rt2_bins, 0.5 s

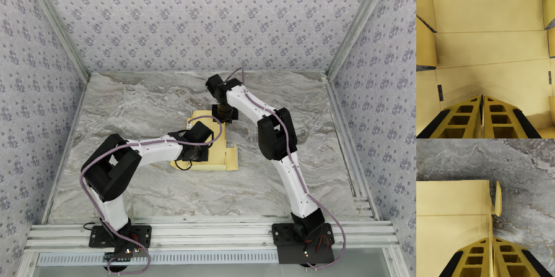R 450 -61 27, 17 -3 -99, -4 -100 2, 1. L 299 41 25, 38 -21 -90, -13 -98 18, 0. Camera -186 15 942, 52 -1 -86, -1 -100 0

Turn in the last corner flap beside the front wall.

0 128 128 128 128 128 128 255 128 128 124 127 128 127 254
